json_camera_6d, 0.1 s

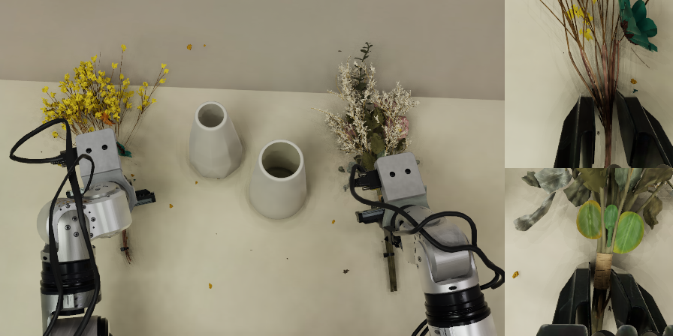R 179 54 947, -14 -15 98, 97 -19 11, 12. L -190 24 959, -11 -17 98, 97 -22 7, 15. Camera 918, 0 -35 -94
{"right": {"position": [0.179, 0.054, 0.947], "rotation": [-0.173, -0.970, -0.171, 0.974, -0.194, 0.114], "gripper": 0.012}, "left": {"position": [-0.190, 0.024, 0.959], "rotation": [-0.202, -0.961, -0.186, 0.973, -0.219, 0.074], "gripper": 0.015}}

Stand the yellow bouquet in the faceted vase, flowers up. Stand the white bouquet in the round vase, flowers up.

{"right": {"position": [0.178, 0.050, 0.936], "rotation": [-0.167, -0.964, -0.207, 0.974, -0.195, 0.120], "gripper": 0.000}, "left": {"position": [-0.189, 0.019, 0.950], "rotation": [-0.193, -0.957, -0.218, 0.977, -0.209, 0.053], "gripper": 0.011}}
